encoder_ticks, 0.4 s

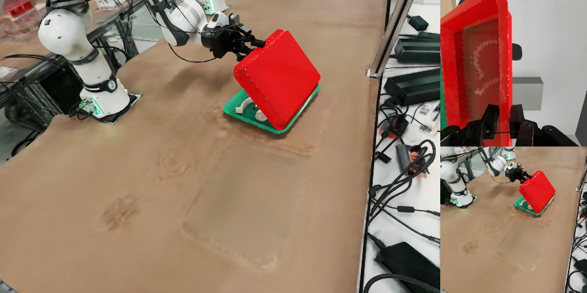R joints 28 20 15 -139 -124 97 70, 585 234 216, 97 -22 1, -1 0 100, 13. Camera 838 -536 642, -35 56 -75, 90 41 -12
2365,2278,2214,469,632,3152,2847,13

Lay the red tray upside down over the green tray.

2340,2230,2238,451,708,3319,2806,43
